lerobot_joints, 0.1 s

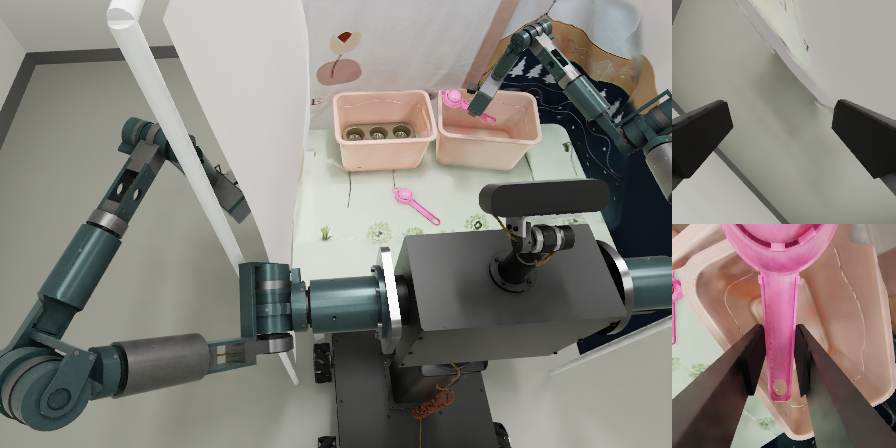R joints -8 82 31 -44 60 93 -24, 666 -200 225, 20 6 -98, 79 -60 12, 22. L joints 71 -51 81 115 -141 -78 -158, 258 488 413, 29 0 -96, -67 -71 -21, 80. Camera -241 294 1157, 50 -4 -87, -7 -100 0
{"right_j1.pos": -7.6, "right_j2.pos": 81.7, "right_j3.pos": 30.8, "right_j4.pos": -43.7, "right_j5.pos": 59.7, "right_j6.pos": 92.8, "right_j7.pos": -23.8, "right_grip.pos": 27, "left_j1.pos": 71.1, "left_j2.pos": -51.1, "left_j3.pos": 81.0, "left_j4.pos": 114.5, "left_j5.pos": -141.2, "left_j6.pos": -78.2, "left_j7.pos": -157.6, "left_grip.pos": 100}

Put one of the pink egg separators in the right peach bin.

{"right_j1.pos": -6.4, "right_j2.pos": 79.3, "right_j3.pos": 30.2, "right_j4.pos": -42.6, "right_j5.pos": 60.0, "right_j6.pos": 90.5, "right_j7.pos": -25.4, "right_grip.pos": 0, "left_j1.pos": 71.1, "left_j2.pos": -51.1, "left_j3.pos": 81.0, "left_j4.pos": 114.5, "left_j5.pos": -141.2, "left_j6.pos": -78.2, "left_j7.pos": -157.6, "left_grip.pos": 100}
